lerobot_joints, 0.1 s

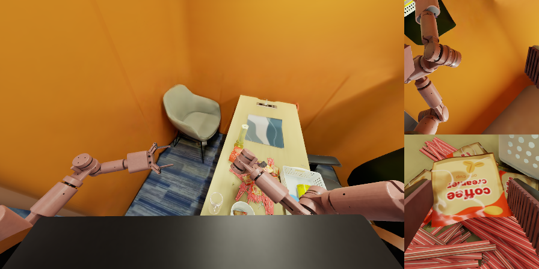R joints -74 103 70 -77 -49 100 97, 439 -383 84, 32 -71 -63, -91 -41 1, 58. L joints -80 -85 94 -106 -101 58 -59, 408 141 285, 22 -98 0, 80 18 57, 81. Torso joints 188. Base. Camera 60 0 795, 69 0 -73, -1 -100 0
{"right_j1.pos": -74.0, "right_j2.pos": 102.9, "right_j3.pos": 69.7, "right_j4.pos": -76.7, "right_j5.pos": -49.1, "right_j6.pos": 100.3, "right_j7.pos": 96.7, "right_grip.pos": 71, "left_j1.pos": -80.5, "left_j2.pos": -85.3, "left_j3.pos": 93.6, "left_j4.pos": -105.6, "left_j5.pos": -101.1, "left_j6.pos": 58.2, "left_j7.pos": -58.7, "left_grip.pos": 100, "t1.pos": 188.1, "forward.pos": 0.0, "left.pos": 0.0, "turn_left.pos": 0.0}

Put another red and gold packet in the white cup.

{"right_j1.pos": -74.2, "right_j2.pos": 102.7, "right_j3.pos": 69.3, "right_j4.pos": -78.5, "right_j5.pos": -49.1, "right_j6.pos": 101.3, "right_j7.pos": 95.5, "right_grip.pos": 67, "left_j1.pos": -80.5, "left_j2.pos": -85.3, "left_j3.pos": 93.6, "left_j4.pos": -105.6, "left_j5.pos": -101.1, "left_j6.pos": 58.2, "left_j7.pos": -58.7, "left_grip.pos": 100, "t1.pos": 188.1, "forward.pos": 0.0, "left.pos": -0.1, "turn_left.pos": 0.0}
